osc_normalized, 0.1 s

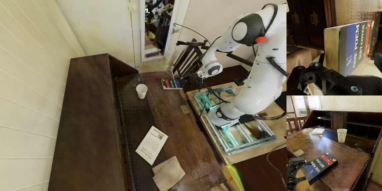R 152 -388 -11, 87 -11 -47, 47 -7 88, 88. Camera 637 126 746, -13 -51 -85, -97 23 1

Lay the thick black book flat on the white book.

[0.032, -0.001, -0.009, 0.000, 0.000, 0.000, -1.00]
